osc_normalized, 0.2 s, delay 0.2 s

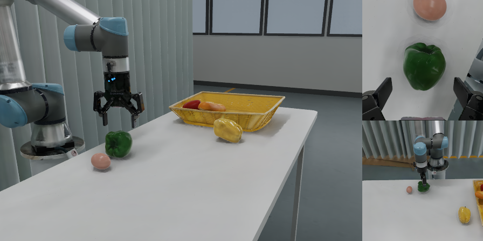R 400 132 90, 0 0 -100, -69 -72 0, 89. Camera 1364 -224 393, -83 49 -27, 51 86 0

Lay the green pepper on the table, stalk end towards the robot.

[0.000, 0.001, -0.078, -0.002, 0.013, 0.003, -1.00]
